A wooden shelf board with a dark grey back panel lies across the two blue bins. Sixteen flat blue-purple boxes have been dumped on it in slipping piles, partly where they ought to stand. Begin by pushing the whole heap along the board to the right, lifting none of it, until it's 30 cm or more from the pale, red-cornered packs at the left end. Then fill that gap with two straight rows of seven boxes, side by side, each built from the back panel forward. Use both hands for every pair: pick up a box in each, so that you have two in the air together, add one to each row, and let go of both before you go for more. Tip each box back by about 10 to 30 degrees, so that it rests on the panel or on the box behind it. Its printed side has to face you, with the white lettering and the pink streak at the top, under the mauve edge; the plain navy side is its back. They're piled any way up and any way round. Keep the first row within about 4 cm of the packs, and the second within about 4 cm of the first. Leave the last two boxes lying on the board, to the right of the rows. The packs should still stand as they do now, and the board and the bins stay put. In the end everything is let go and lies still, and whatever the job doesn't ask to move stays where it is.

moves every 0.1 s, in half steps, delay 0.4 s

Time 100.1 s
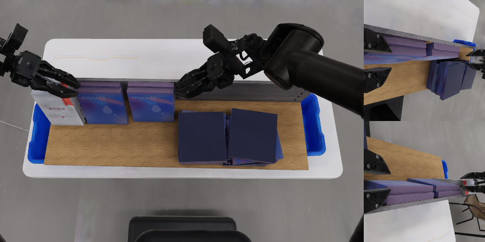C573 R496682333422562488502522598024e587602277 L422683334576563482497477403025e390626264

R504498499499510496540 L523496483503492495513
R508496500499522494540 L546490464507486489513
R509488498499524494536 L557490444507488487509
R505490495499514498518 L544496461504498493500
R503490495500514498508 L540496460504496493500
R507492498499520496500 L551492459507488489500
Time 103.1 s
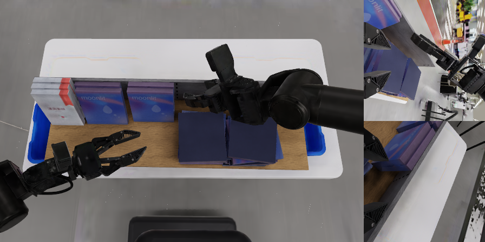C573 R509684334462578549586511549069e600594267 L474671292588526540541500409037e367614213

R503530488498534493500
R504530491498534493500
R502536490498526493500
R496538493499518496500
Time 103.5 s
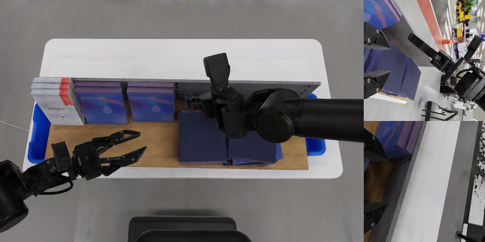C573 R512688333482581556597505523069e596597271 L474671292588526540541500409037e367614213

R497542495499510498500
R498548493
R500532482500502500500
R500514465
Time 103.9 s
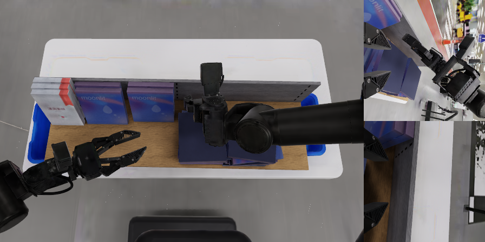C573 R514696332498581558600501502069e589603276 L474672292588526540541499409037e367614213

R496504456500502500500
R500502457498504500500
R501504453498504500500
R501506451
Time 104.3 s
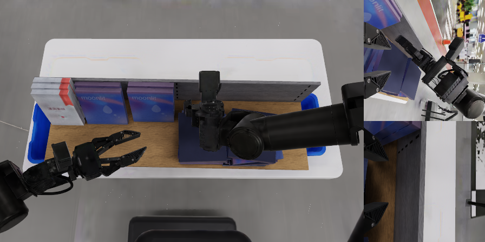C573 R514701329499581558600500501069e588607277 L474672292588526540541499409037e367614213

R501488463498502501500
R503468478
R525458506500502500500
R550464522502504500500
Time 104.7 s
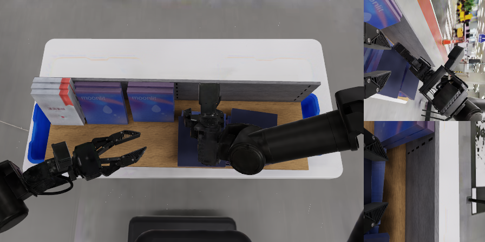C573 R514700321501581559600500498069e589608276 L474672292588526540541499409037e367614213

R542476520
R548490516500504500500
R557496518500504500500
R574498524500508500500
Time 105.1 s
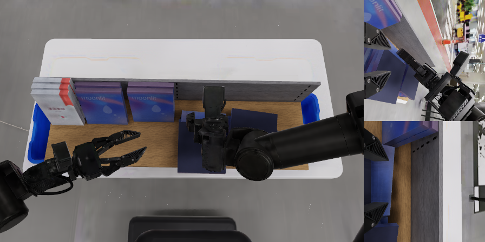C573 R519695320502582558600500496069e593605274 L474672292588526540541499409037e367614213

R551498518
R553496521502506500500
R560496523502506500500
R574498526500508500500
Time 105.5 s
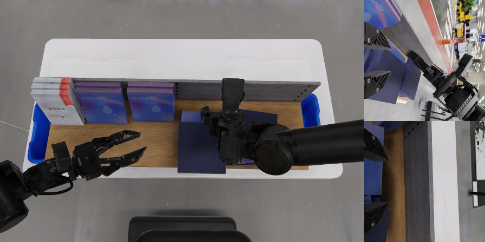C573 R531694323504582557600501493069e602603268 L474672292588526540541499409037e367614213

R551498518
R553498519500504500500
R561502521502504500500
R566502524502508499500
